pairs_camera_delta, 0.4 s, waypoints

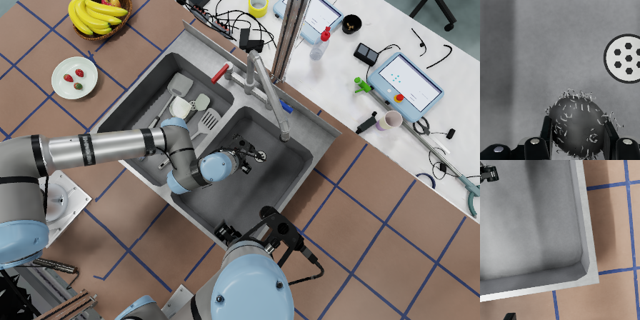R 12 192 521, 0 19 98, 70 70 -13, 88. L -1 -8 928, 22 -9 97, 79 61 -12, 38. Camera 976, -1 -18 -98

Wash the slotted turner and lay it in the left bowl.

R: position x=+0 y=+0 z=+0 grip=-1 | L: position x=-1 y=+3 z=+16 grip=-38
